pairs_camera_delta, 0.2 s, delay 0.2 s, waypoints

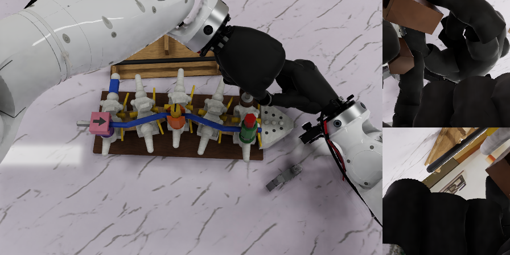R 126 -83 684, -99 3 16, -3 94 -33, 17, tips -11 -129 205, -5 -150 197, -24 -125 103, -9 -127 94, 10 -120 89. L 105 -71 641, 3 37 93, 94 31 -15, 14, tips 1 148 192, 3 161 184, -15 136 94, 0 135 82, 16 126 79. Camera 700, -2 -35 -93

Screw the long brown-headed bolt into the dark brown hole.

R: position x=+0 y=+0 z=+0 rotation rx=+0.1 ry=+0.1 rz=+0.1 grip=-17 thumb thumb_x=-1 thumb_y=+0 thumb_z=+0 index index_x=+0 index_y=+0 index_z=+0 | L: position x=-4 y=-5 z=+3 rotation rx=+0.5 ry=-0.7 rz=+0.6 grip=+14 thumb thumb_x=-5 thumb_y=-5 thumb_z=+3 index index_x=-2 index_y=+5 index_z=+3
